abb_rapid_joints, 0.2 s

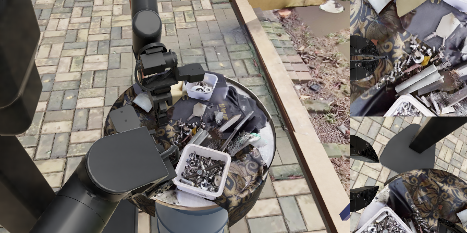R joints -62 -77 75 -142 -11 35 69, 267 -178 180, -15 31 -94, 91 42 -1, 45. L joints -87 40 -115 -122 162 -12 68, 322 83 90, 1 -1 -100, 25 -97 1, 4. Camera 327 -510 824, 4 64 -77, 100 -6 0
T_ROB_R: MoveAbsJ [-61.9,-77.0,74.6,-142.2,-11.0,35.1,69.1], vmax, fine, tool0;
T_ROB_R: g_MoveTo 45.2;
T_ROB_L: MoveAbsJ [-87.2,40.2,-114.8,-122.2,161.9,-11.5,68.1], vmax, fine, tool0;
T_ROB_L: g_MoveTo 4.1;

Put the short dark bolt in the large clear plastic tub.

T_ROB_R: g_MoveTo 45.0;
T_ROB_L: MoveAbsJ [-84.4,38.4,-110.6,-118.3,161.7,-10.0,69.2], vmax, fine, tool0;
T_ROB_L: g_MoveTo 0.0;
